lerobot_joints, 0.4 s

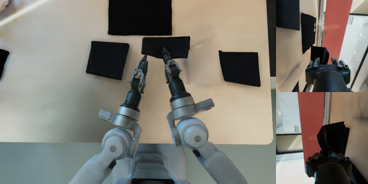R joints -69 69 -7 117 100 25 25, 526 -39 213, 94 24 -22, -22 -3 -98, 15. L joints 81 -69 1 -120 -106 -25 -14, 490 28 213, 95 -27 -17, 20 10 98, 46. Camera 305 35 826, 12 3 -99, 1 -100 -3
{"right_j1.pos": -69.2, "right_j2.pos": 69.5, "right_j3.pos": -6.6, "right_j4.pos": 116.8, "right_j5.pos": 100.0, "right_j6.pos": 25.4, "right_j7.pos": 25.4, "right_grip.pos": 15, "left_j1.pos": 81.0, "left_j2.pos": -69.2, "left_j3.pos": 1.2, "left_j4.pos": -120.1, "left_j5.pos": -105.5, "left_j6.pos": -25.2, "left_j7.pos": -14.5, "left_grip.pos": 45}

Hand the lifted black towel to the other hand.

{"right_j1.pos": -69.2, "right_j2.pos": 69.5, "right_j3.pos": -6.6, "right_j4.pos": 116.8, "right_j5.pos": 100.0, "right_j6.pos": 25.4, "right_j7.pos": 25.4, "right_grip.pos": 0, "left_j1.pos": 82.3, "left_j2.pos": -68.5, "left_j3.pos": 1.2, "left_j4.pos": -121.4, "left_j5.pos": -105.2, "left_j6.pos": -25.6, "left_j7.pos": -14.1, "left_grip.pos": 45}
